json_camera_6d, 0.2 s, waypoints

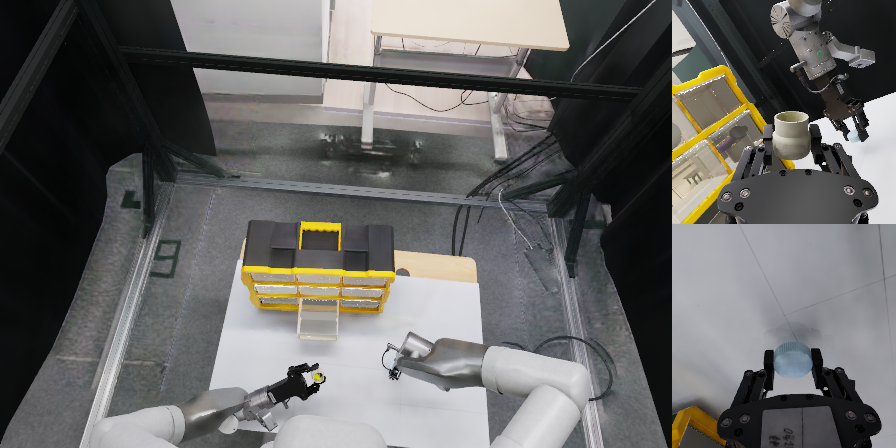R 171 409 1264, -9 45 89, -45 78 -44, 33. L -50 388 1135, 88 -45 -12, 47 88 13, 33. Camera 1346, 2 -49 -87
{"right": {"position": [0.171, 0.409, 1.264], "rotation": [0.888, 0.439, -0.135, -0.451, 0.779, -0.436], "gripper": 0.033}, "left": {"position": [-0.050, 0.388, 1.135], "rotation": [-0.050, 0.168, -0.984, 0.465, 0.876, 0.126], "gripper": 0.033}}

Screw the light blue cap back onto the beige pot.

{"right": {"position": [0.170, 0.408, 1.263], "rotation": [0.886, 0.441, -0.142, -0.456, 0.774, -0.439], "gripper": 0.001}, "left": {"position": [-0.050, 0.388, 1.135], "rotation": [-0.049, 0.167, -0.985, 0.465, 0.877, 0.125], "gripper": 0.000}}
